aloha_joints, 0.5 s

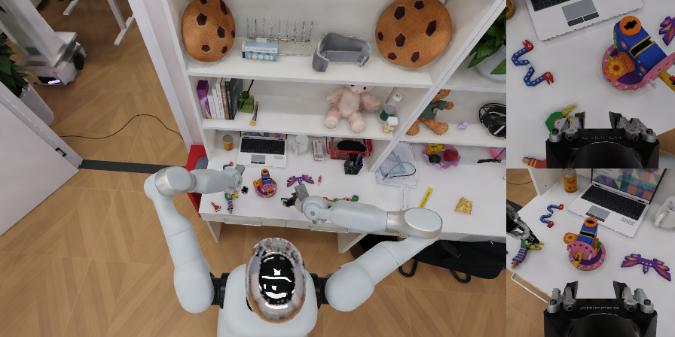R joints 36 35 -86 129 123 -23 48, 451 -110 222, 53 25 -81, 43 -90 1, 56. L joints -50 -68 122 -96 -145 22 -15, 529 112 121, 26 -14 -95, -43 -90 2, 39. Camera -86 42 1442, 49 1 -87, 0 -100 -1
[-0.870, -1.191, 2.132, -1.676, -2.532, 0.388, -0.259, 0.38, 0.630, 0.603, -1.508, 2.248, 2.155, -0.403, 0.833, 0.55]

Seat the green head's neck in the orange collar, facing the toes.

[-0.835, -1.117, 2.073, -1.771, -2.792, 0.229, -0.542, 0.38, 0.675, 0.417, -1.541, 2.351, 2.027, -0.506, 0.716, 0.56]
